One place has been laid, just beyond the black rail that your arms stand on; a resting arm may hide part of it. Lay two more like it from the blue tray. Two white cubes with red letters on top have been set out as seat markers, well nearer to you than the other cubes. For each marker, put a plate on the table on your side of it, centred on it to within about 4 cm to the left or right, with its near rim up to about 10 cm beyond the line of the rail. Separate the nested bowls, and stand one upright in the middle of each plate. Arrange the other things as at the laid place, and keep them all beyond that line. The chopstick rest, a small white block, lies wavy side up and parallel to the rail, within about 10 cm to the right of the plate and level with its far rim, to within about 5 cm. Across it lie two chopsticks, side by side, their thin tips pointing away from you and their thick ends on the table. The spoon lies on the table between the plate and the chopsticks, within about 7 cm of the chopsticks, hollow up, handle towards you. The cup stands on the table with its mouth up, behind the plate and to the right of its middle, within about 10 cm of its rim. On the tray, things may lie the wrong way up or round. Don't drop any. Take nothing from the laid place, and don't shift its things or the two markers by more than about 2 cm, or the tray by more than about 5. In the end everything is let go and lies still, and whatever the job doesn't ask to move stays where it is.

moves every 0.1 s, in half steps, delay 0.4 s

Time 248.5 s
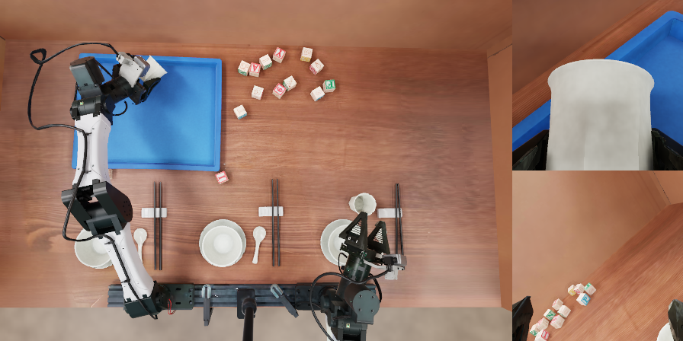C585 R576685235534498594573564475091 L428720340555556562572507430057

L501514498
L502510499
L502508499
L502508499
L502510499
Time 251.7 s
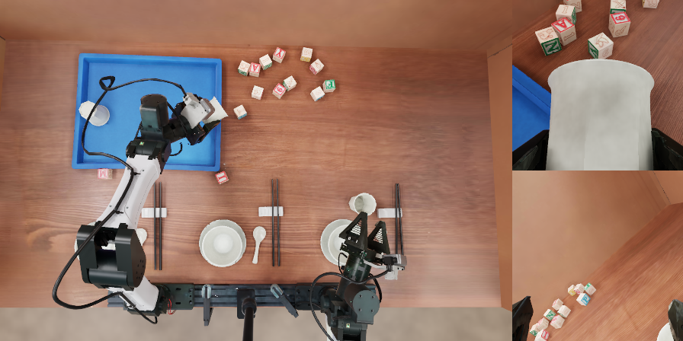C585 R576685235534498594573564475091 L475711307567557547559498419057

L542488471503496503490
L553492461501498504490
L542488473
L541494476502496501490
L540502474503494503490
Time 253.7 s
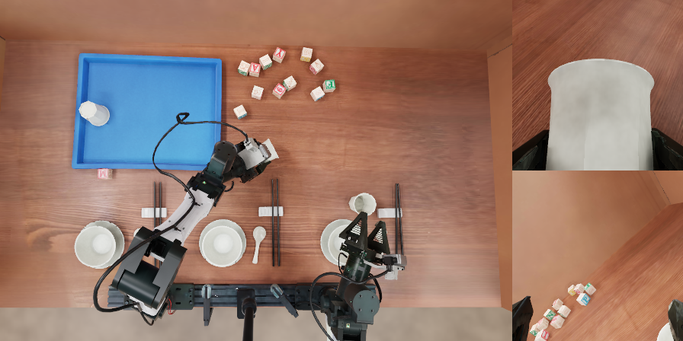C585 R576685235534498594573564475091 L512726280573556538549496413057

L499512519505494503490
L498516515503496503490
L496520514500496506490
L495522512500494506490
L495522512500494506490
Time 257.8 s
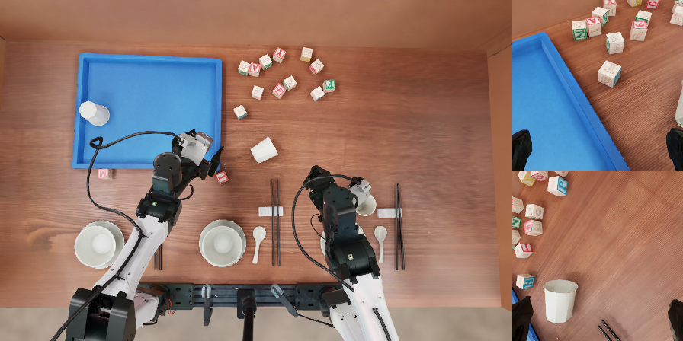C585 R548696260503576565555553435091 L472705288543551574586502449084

R473498529482500516500 L416490500506470498500
R469500536478498519500 L400492500506464498500
R477500528486498515500 L422492496506472498500
R477500528486498515500 L424496497503472497500
R472500527482498516500 L416500500503470497500
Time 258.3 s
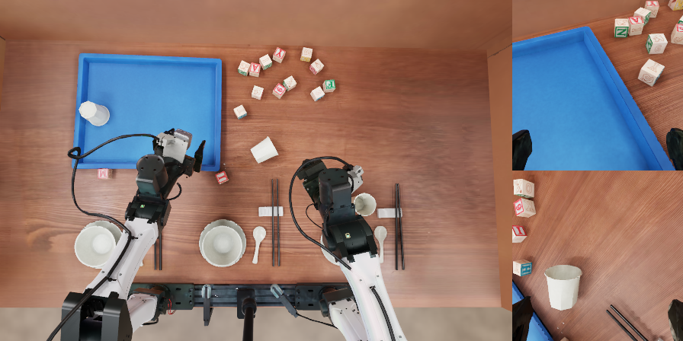C585 R542698264495585553553547430091 L458705290529550582594502465084

R468502534478498519500 L403502503503464497500
R476502526486500515500 L425508499501472498500
R477502528486500515500 L425506501499472498500
R474504526482498516500 L419498507504472499500
R470508534478498517500 L405486516508466500500
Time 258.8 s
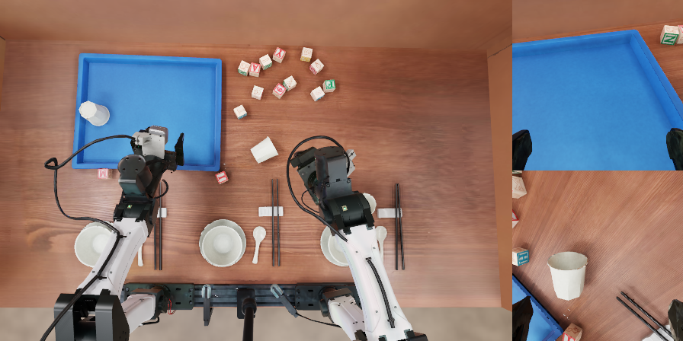C585 R537699268486591540552541425091 L442704293514547587598502483084

R476506526483498513500 L425482516508472500500
R474506526484498515500 L423482514508472498500
R473506529482498516500 L414484513508470498500
R470510534478498517500 L398486513508464498500
R478510525483500513500 L421488509506472500500
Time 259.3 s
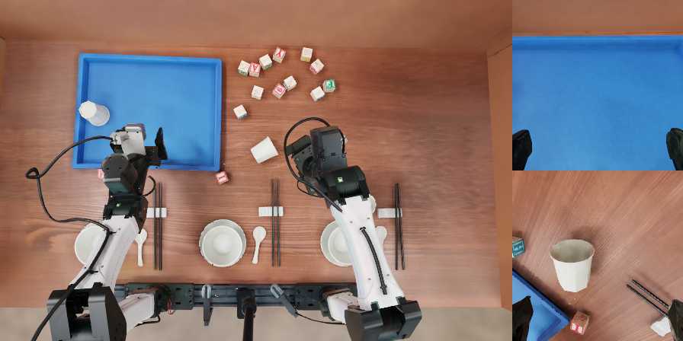C585 R532701273478594526551534421091 L428705295498547589600502501084

R476510526484498515500 L421488509508470500500
R474510526480498516500 L414488511508468500500
R472516531478496519500 L397492511508464498500
R478518523484498515500 L419490507506470498500
R477520521482496516500 L421496507508470500500
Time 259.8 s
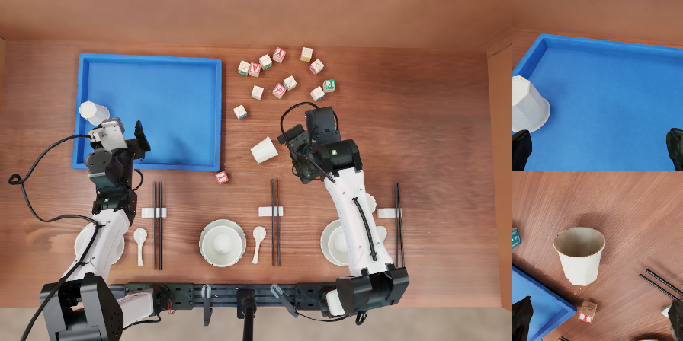C585 R527703277470595513550527417091 L414705298484545588598502518084

R477518521480494516500 L423498508508470500500
R476522526482494516500 L418506505506470500500
R483520520487496514500 L435500500506476498500
R485522513489496512500 L453504503506480500500
R488522508489494512500 L464508506506484500500
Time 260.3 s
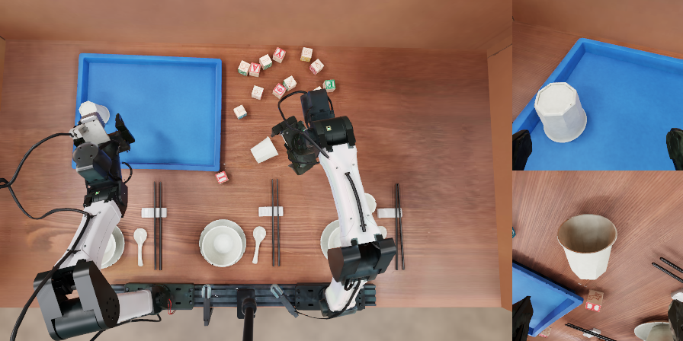C585 R522706281462593498549518415091 L400706301469543585594501534084

R490528507489494512500 L468516505504484499500
R493530506488496510500 L473514502502486499500
R495524506494498508500 L477506500504490499500
R498518507497498505500 L481500499504492501500
R499516504 L483502499502494499500
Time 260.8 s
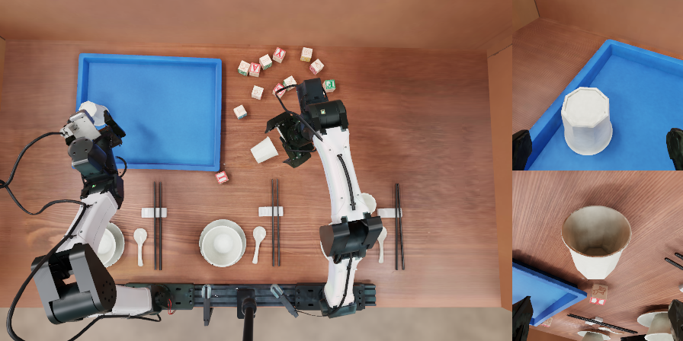C585 R519710283457589488550513414091 L391710302459542581589500545084

R502522506 L484506496
R502524506 L484506496500494500500
R501522504 L486502496
R502520501 L484496496
R502520499 L487494498
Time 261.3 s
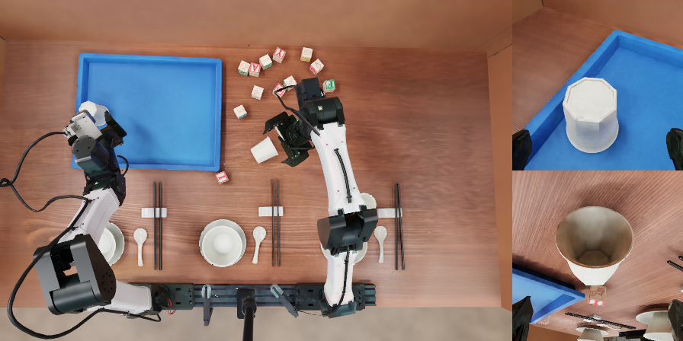C585 R518713283455588484551511415091 L390714303457544579588500548084

R502520499 L487494498
R502520499 L487492498
R502518499 L487492498
R502510499 L487492500
L489494499
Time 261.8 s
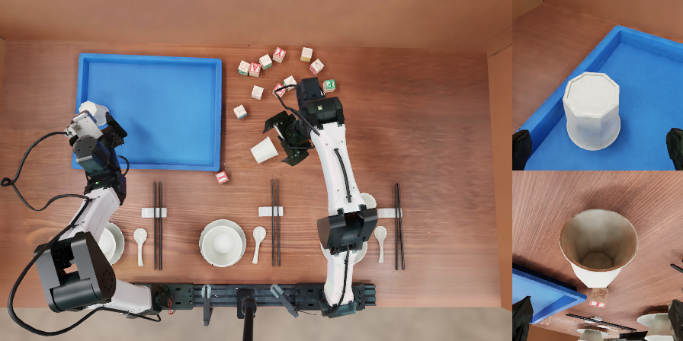C585 R518713284455588485551512415091 L390715302457545578588500548084

L493494498
L498496499
hold
hold
hold
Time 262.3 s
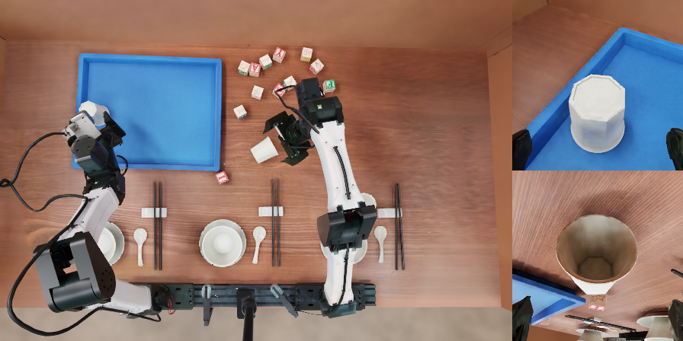C585 R518715284454587484551511415091 L389715302455544578587500550084

hold
R488508503502504501500 L491514513
R476516509504508501500 L483532528
R473524500502508499500 L480544533
R474522495500506500500 L486550529
R474506491 L493532519
R472500491 L495522520
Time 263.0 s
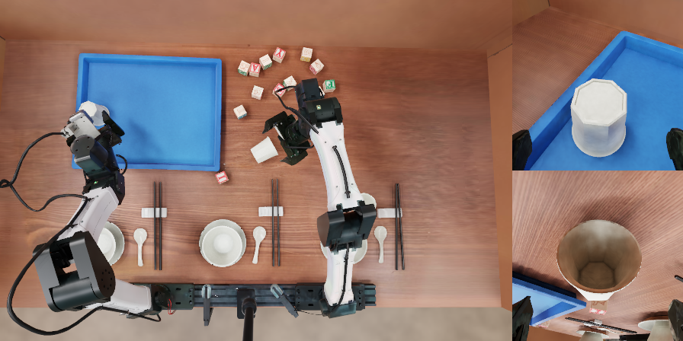C585 R518718285453587485551512415091 L387715304455543578586500550084

R475504493 L496520522
R476506490 L496524522
R479500494500502500500 L499528517
R480494495 L500524515
R482496497 L500520515
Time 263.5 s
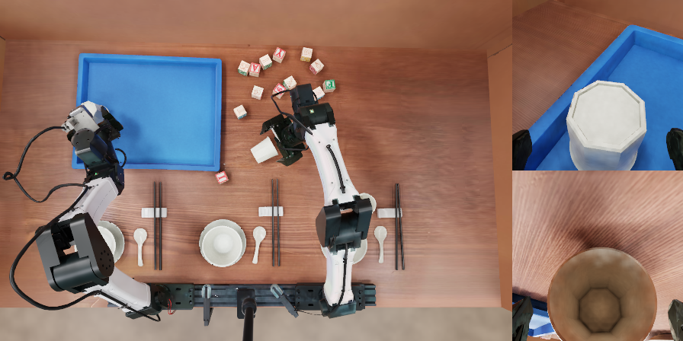C585 R516727285453587486549512413091 L384721308453543577586500552084

R482500495 L500518513
R482502495498502501500 L500520513
R482504495 L500522513500506500500
R484500494 L503518512498506499500
R484500494 L506516507498506499500
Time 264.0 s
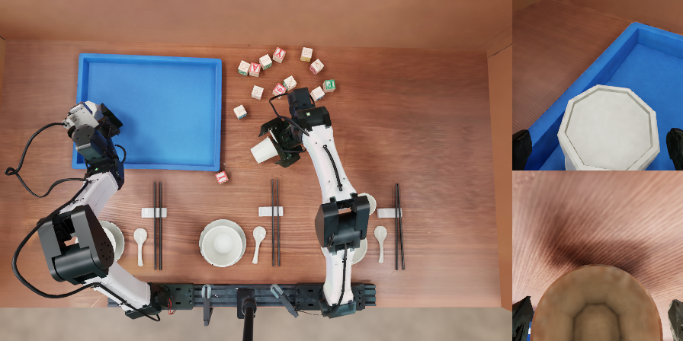C585 R515730284453587486548512413091 L382724311453543577585500552084

R484498494 L508512506498508499500
R484498494 L510514505498508499500
R484498494 L510514505498506499500
R484498494 L510514505498506499500
R486498496 L507510504498506499500
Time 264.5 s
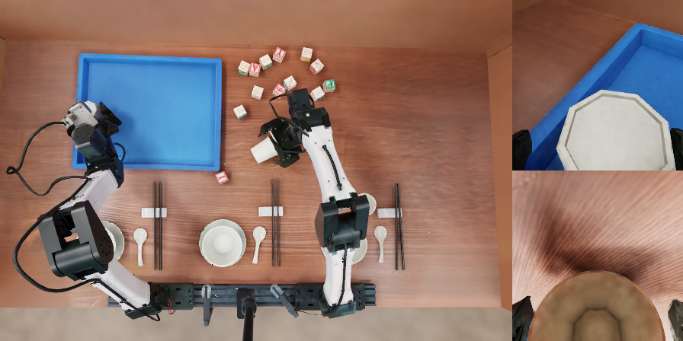C585 R515731284453587486548512413091 L381725312452542577585499553084

R493498498 L507504504
L505500503
hold
hold
hold
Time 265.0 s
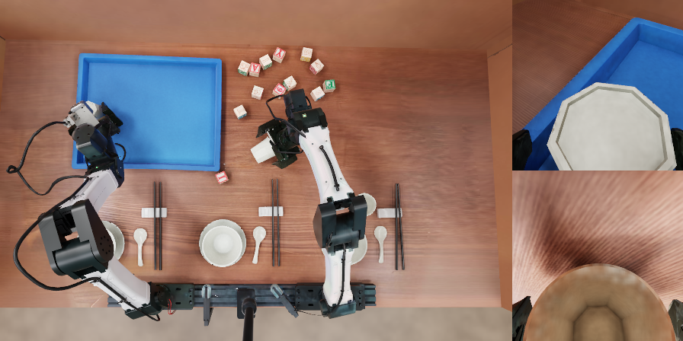C585 R513731284453587485548511413091 L382727312454543578586499551084

R501498502502500499460 L500502500498500501460
R501498502502500499460 L500502500498500501460
R501498502502500499460 L500500500500500500460
R500498500499500498460 L499500498500498500460
R502498499499500498460 L499500498500498500460
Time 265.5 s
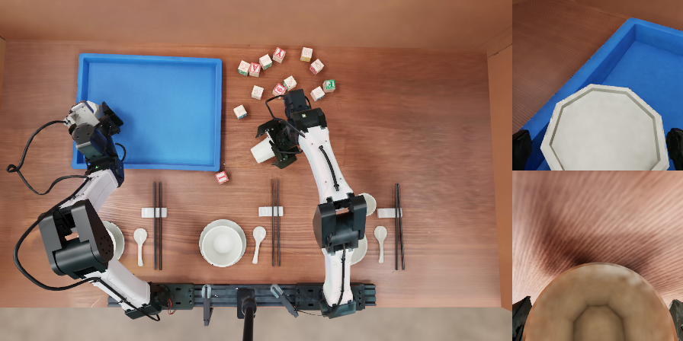C585 R513731284453587485547511413081 L382727313455543578587499550073

R500498500500500500460 L499500498500498500460
R498476513506500500490 L498476501502500501490
R496452522511500501490 L497450505507500502490
R498436513506500500490 L499436502502500501490
R500428500500500500490 L499422498500500500490
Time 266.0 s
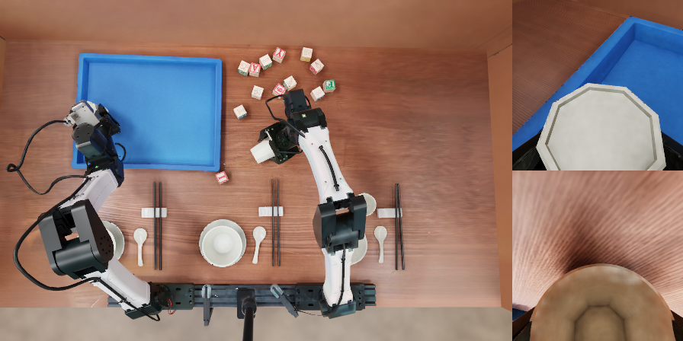C585 R513731284453587486547511413063 L382727313456544578587499550058

R499444498 L498424501
R498460509507500502490 L498426507512500505490
R497470511509500502490 L495430512514500506490
R496470509509500502490 L495432512514500504490
R497470511509500502490 L495432512514500504490
R496470509507500502490 L497432511514500504490
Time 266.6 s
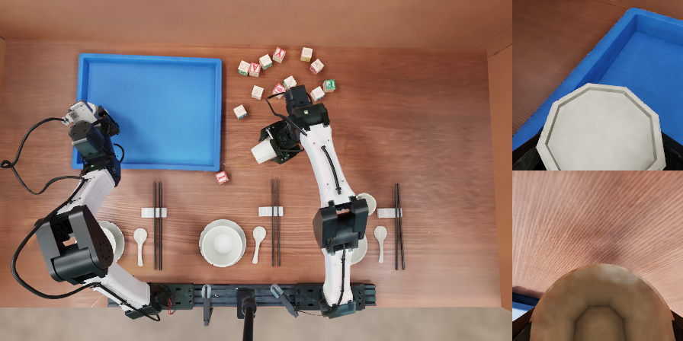C585 R513725283454587483547508412063 L383726311457550575587501550058

R496472509507500502490 L496438509514500504490
R498474507507500502490 L496456507509498504490
R499480504 L499482504
R499482502
R499486502 L498504499
R498492501 L498504499
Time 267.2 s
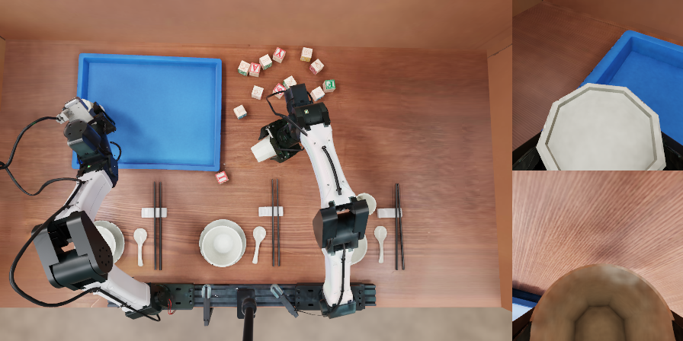C585 R513724284454587484547509412063 L382719312456545578587500550058

L498504499
L499504498
L498504499
L498504499
L499504498
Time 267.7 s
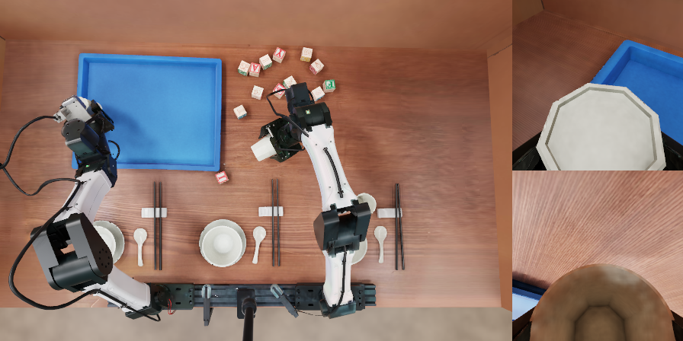C585 R513721284453587486547511413063 L382717313456544578587499550058

L499504498
L500504500
L499506498
L502506499
R499478498 L497494482489504497490
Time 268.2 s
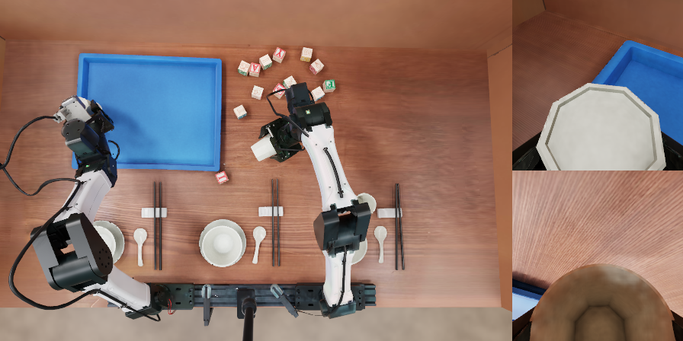C585 R513721284453587486547511413063 L382717313455544578587500550058

R501454496500498500490 L492484465479506494490
R498450492513484502490 L485468450475508493490
R493458490526472505490 L475446445479510494490
R489472476533462505490 L477448442479514494490
R489486468535456504490 L479460444477516492490
R489500464534454502490 L484470444475518493490
R493506460534454501490 L484474444475520493490
R493508460535454500490 L484474444477520492490
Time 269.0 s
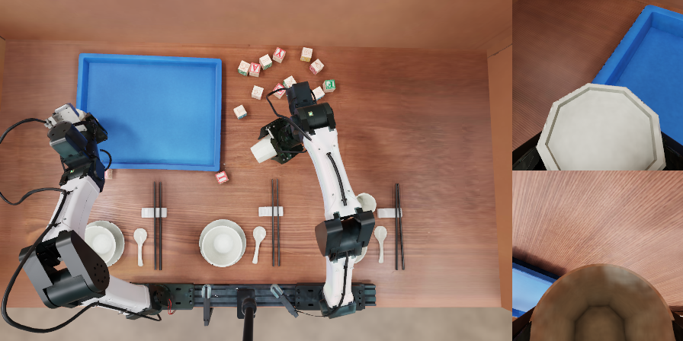C585 R512713282453587489552517416063 L379717302458561567586504550058

R493508462535456500490 L481474443477520492490
R491508463535456500490 L481476443477518492490
R491510463535456500490 L483478442477518492490
R491512463535454500490 L484484444477518492490
R491514463537454498490 L484488444477518492490
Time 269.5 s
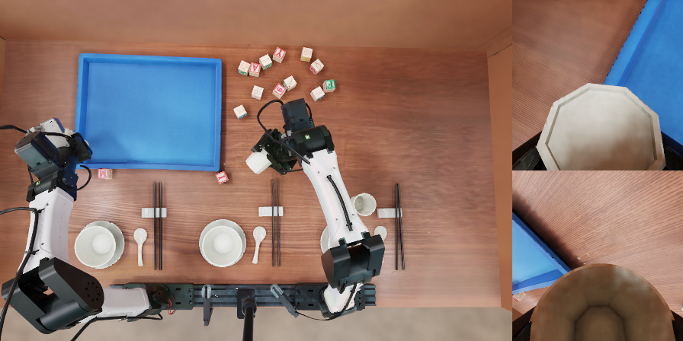C585 R508710276450587498570538439063 L373715286467578553590509544058

R491514463537454499490 L484492444476518490490
R491514461537454499490 L484500444474518489490
R491514463535456500490 L481502443474518489490
R489516464535456500490 L483508441471518488490
R487516462535454500490 L481518435469518486490
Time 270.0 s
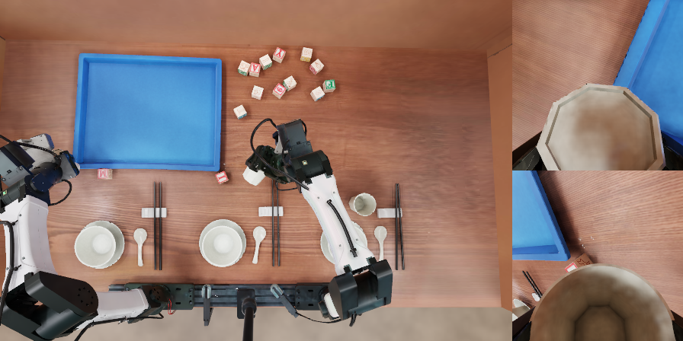C585 R505709269447585506580552470063 L369714271476590535593511536058

R486516460535454500490 L480526433466518485490
R484516461536454502490 L479528429464516485490
R484514461536454502490 L479526427463516486490
R486516458534454502490 L476524426463516486490
R484518459534454502490 L474524424463516488490
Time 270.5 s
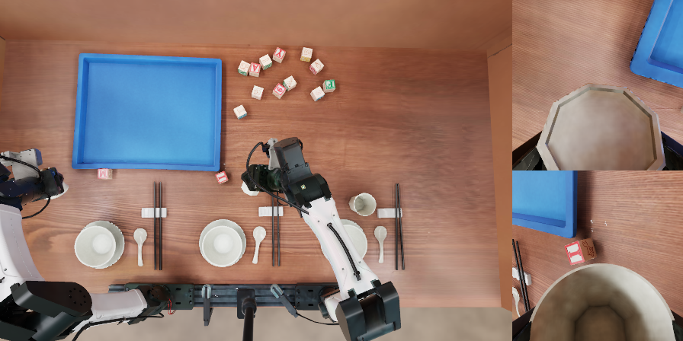C585 R502710262443581513582557505063 L364711257484597519595511528058

R484520459536454502490 L474526424461516487490
R484520459536454502490 L477528421461516487490
R484522459536454502490 L477532421461516487490
R484524461536454502490 L478532417460514485490
R486528458536454502490 L476536417458514485490
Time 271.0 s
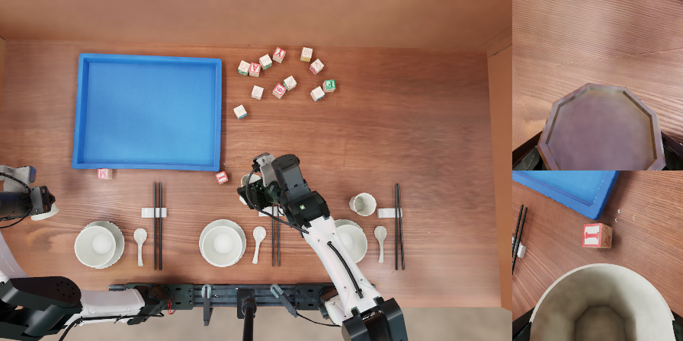C585 R499710255437576517574554540063 L359711243491600498598509520058

R486530458536454502490 L476540419458514485490
R488538460535452500490 L481548420458514483490
R488546460534452501490 L483554422457514481490
R492552465535452500490 L487562435459514483490
R492558467534452501490 L493568448459514483490
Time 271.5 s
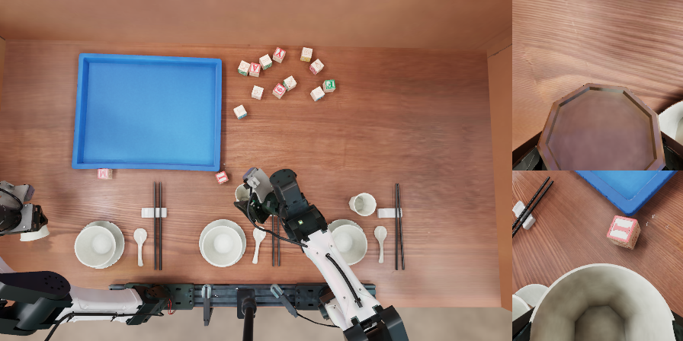C585 R495712249430569517558542570063 L354714228496597476599507512058

R498566471534452501490 L505566461466514483490
R500572473529452500490 L512562471472510483490
R505562476518464497490 L514544477480508487490
R507558481512474499490 L517540480484506488490
R506554486510480499490 L520540482488504487490
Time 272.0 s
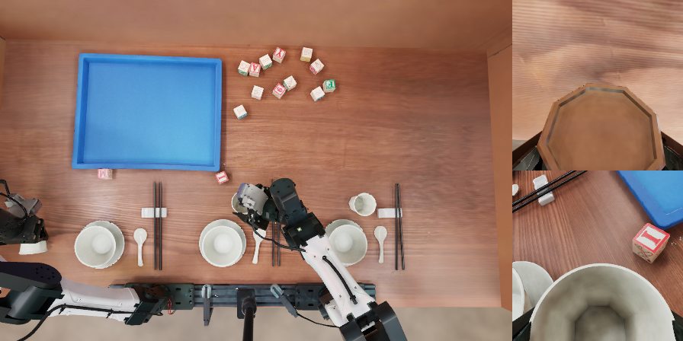C585 R492715244423562515536522591063 L350723217500589455600502505058

R508560485503484497490 L523544481487504485490
R510560485501488496490 L527546478487504483490
R511550488499490498490 L529544477487504483490
R507540494498494499490 L523538481487502485490
R503534497498494501490 L518532482490502488490
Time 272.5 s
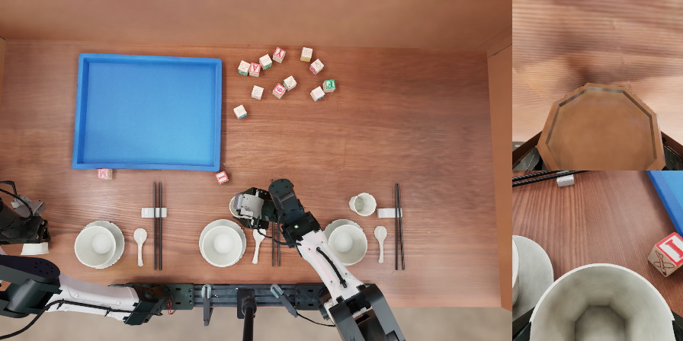C585 R491721242420560509517507598063 L348726216499587451600503503058

R501530502500496500490 L512528484493502492490
R500530500500496500490 L510526485493502492490
R504530499 L516524483491502490490
R507532496495498497490 L520522482490502488490
R509534495493498496490 L520522482490502488490
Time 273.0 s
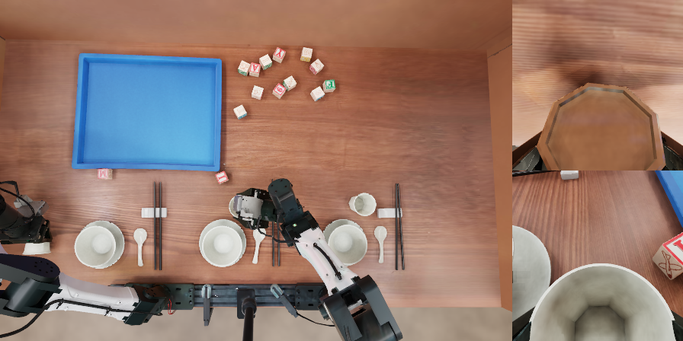C585 R490723242419558509513503599063 L348728216499587451600503502058

R509534495493498498490 L520522482490502488490
R509534495493498498490 L520522482490502488490
R505526494 L520522482490502488490
R507518496 L518522484490502488490
R505516496 L515520487493500490490
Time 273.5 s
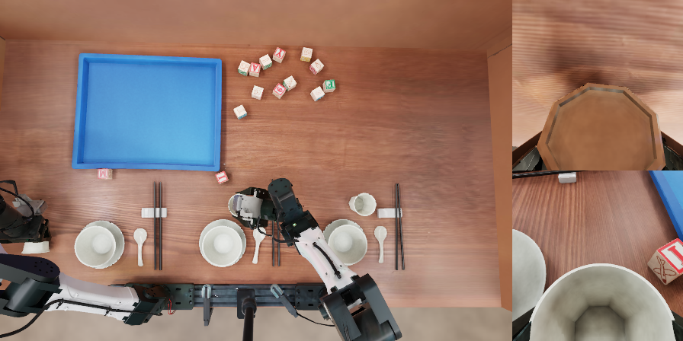C585 R490723243419558510513501599063 L347728216498587451600504502058

R505518496496502495490 L512514490496500493490
R506516498496502495490 L507508494
R506516498496502495490 L507508496
R506516498496502495490 L506508498
R506516498496502495490 L506508498
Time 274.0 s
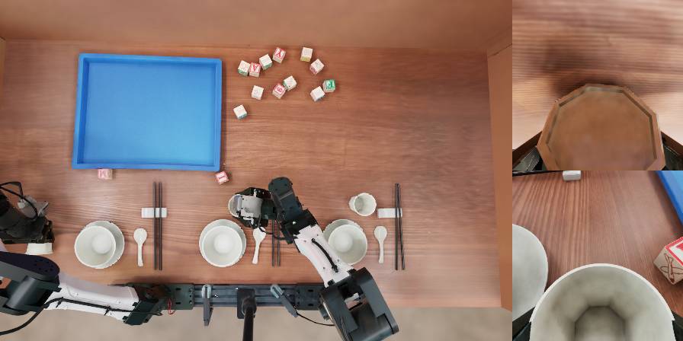C585 R489725242418556507510502599063 L349730215500586448600501501058

R506516498496502495490 L506508498
R506516498496504495490 L506508498
R506516498496504493490 L506506498
R506516498496504493490 L506506498
R506516498496504493490 L504506499
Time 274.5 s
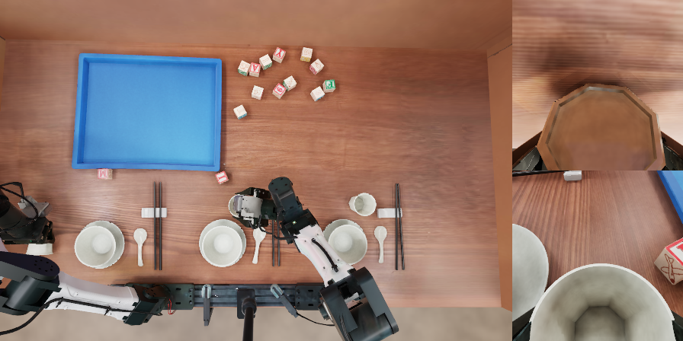C585 R489725242417556507510502599063 L349730214500585448600501501058

R506516500496504495490 L502506501
R506516500496504495490 L502506501
R506516498496504495490 L502506501
R506516498496504493490 L502504501
R506516498496504493490 L502504501
R506516500496504495490 L502504501
R506516500496504495490 L502504501
R506516500496504493490 L502504501
R506516498496504493490 L502504501
R506516500496504495490 L502504501
R504510501496504495527 L502504501501500498534
R502506499496504493527 L502504501499500498534
R505494503501504496522 L491488511503500503526
R505466511509502504500 L472454525506502515500
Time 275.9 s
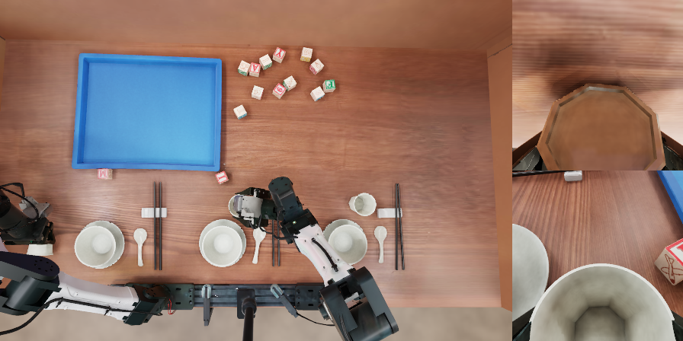C585 R489725242417556507510502600063 L349730214500585447600500501058

R514440513512502507500 L471418536507502517500
R522420512514500506500 L471390544507502517500
R531388520519502509500 L476392532524500518500
R532372524522502510500 L482404524541500519500
R513380515516510506500 L488410516551500518500
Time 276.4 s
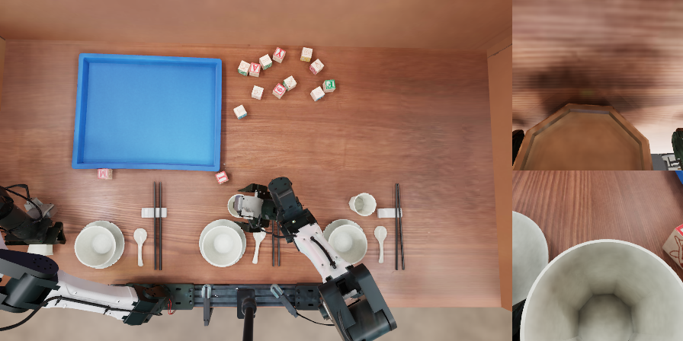C585 R491728241420560505511506599089 L351732213506585447600495503090

R492394502511518501500 L490404507557502517500
R485406500505528496500 L491412505558504514500
R482410501501536496500 L497422505557508510500
R485412505498542494500 L498428507557510510500
R485410506498546494500 L497428505558510512500
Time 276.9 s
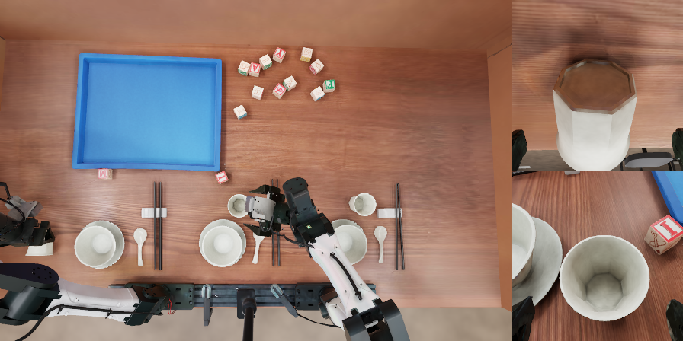C585 R499717240422562509517506598089 L350721216505593463600497505090

R487410506498548494500 L499428502558510514500
R488412503498550494500 L500428500558510514500
R490414503496550495500 L499434498558510514500
R490414503499552496500 L497438497561510515500
R491416505499552496500 L498442494561510515500
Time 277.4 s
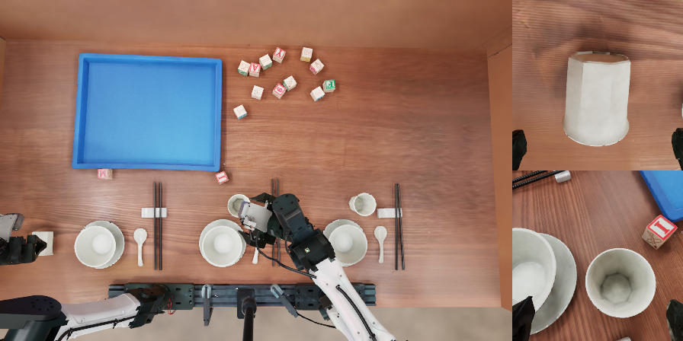C585 R497708236432571518535509593089 L349715213504600497600496506090

R490418503499550496500 L499444496561510517500
R491424505499550496500 L497448497559510518500
R488432503499548496500 L498454499559510516500
R490434503499550496500 L495458497559510516500
R489434499496550495500 L493462498561508515500
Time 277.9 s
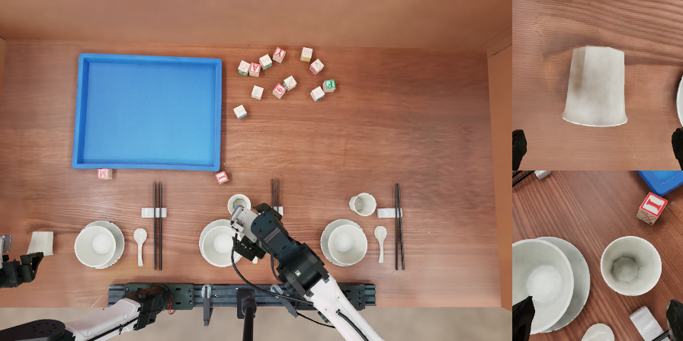C585 R496702231449582525558511581089 L349713208504595532600494507090

R489428499499552496500 L493468498561508517500
R485426498499552498500 L495476497559508516500
R487430498502548499500 L495486506551510516500
R487434500503544503500 L495490512541510517500
R488440501506538505500 L499494517532510516500
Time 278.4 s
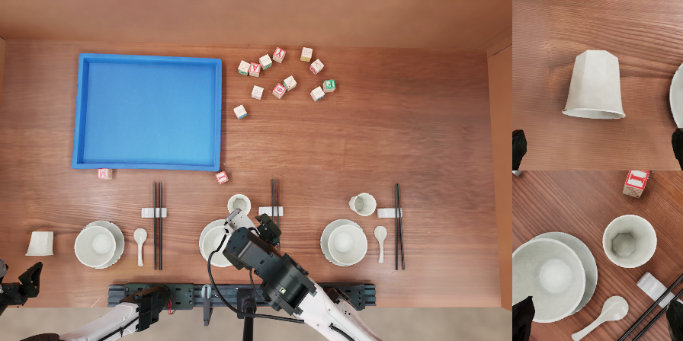C585 R496696227468591528577507564089 L350712203502577564600492506090

R489448505509530508500 L496486514521508515500
R492458507509524508500 L495486510512504513500
R497464505506520507500 L494486508506504513500
R499466502506518505500 L495494506503502512500
R498466501505518503500 L493498504501502510500
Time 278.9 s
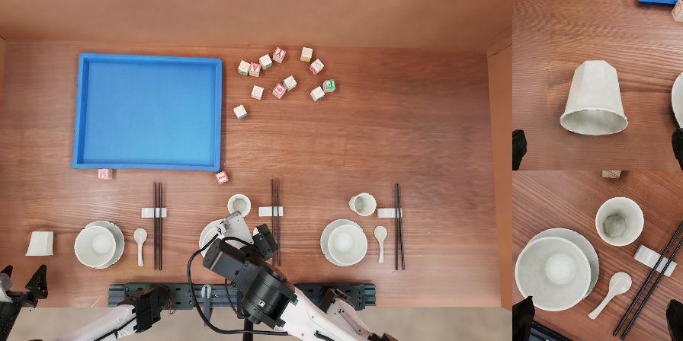C585 R495690224484595528589502545089 L350716202502556583600493502090

R496466501505516503500 L495500504500502508500
R495466504506514507500 L495496504500502508500
R493466506509510508500 L492490502500502508500
R491464505509508510500 L492486502498502509500
R491464505511506509500 L490484503498502509500
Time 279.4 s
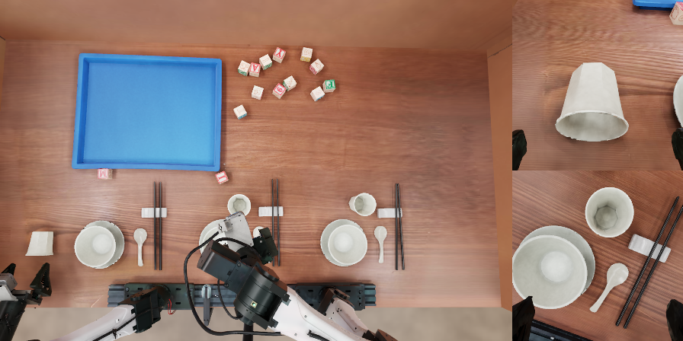C585 R496690223492596527593498536089 L350718203502553585600495501090

R491466505511504509500 L490482503498502509500
R492466507509504510500 L490482503498502509500
R493470506509504508500 L490484503498502509500
R497478503506502507500 L492484502498502509500
R500484500504502505500 L492484500498502509500
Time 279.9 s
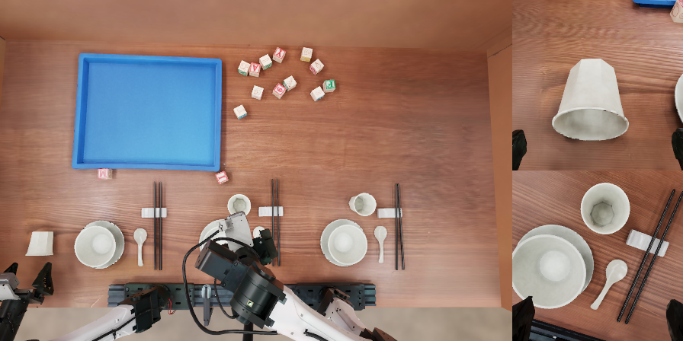C585 R496690222494596527595497532089 L351719203502552585600494501090

R502488499 L491484498498502509500
R502490499 L491484498498500507500
R502494499 L489486499500500506500
L492488500
L496496499
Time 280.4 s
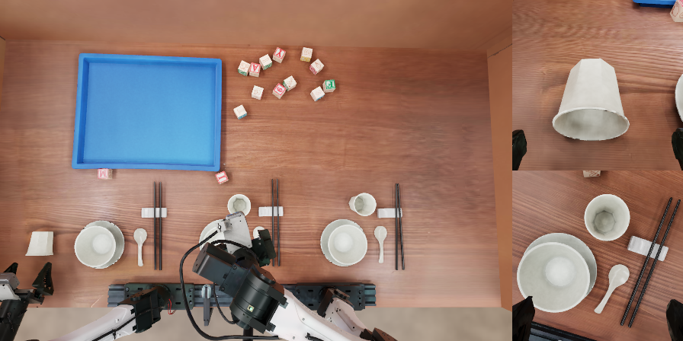C585 R495687223492595530595499530089 L351719203502552585600495501090

hold
hold
L499514517
L499528532500502500500
L510538541500502494500
